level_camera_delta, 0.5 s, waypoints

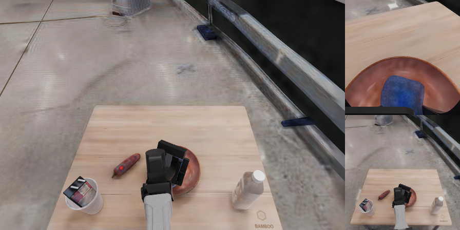R 0 697 330, 34 58 74, 91 0 -42, 59. Camera 741, 0 75 66, 100 1 0

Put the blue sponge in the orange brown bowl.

R502508500503501499459
